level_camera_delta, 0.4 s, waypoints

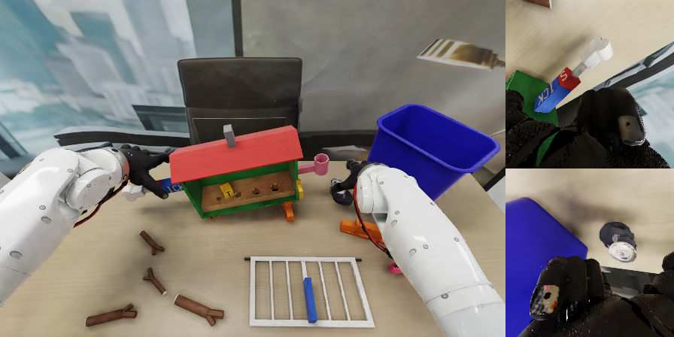R 296 550 445, -20 97 16, -63 0 -78, 92, tips -72 -87 202, -62 -212 199, -21 -125 110, -6 -125 109, 8 -117 98. L -277 485 416, 16 99 2, -12 -1 99, 94, tips -72 79 200, -53 216 201, -19 123 108, -9 124 94, 8 116 92. Camera 612, 0 72 69, 100 0 0

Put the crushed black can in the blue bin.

R496537509501493500489t510492504i510508503 L500500500t500500500
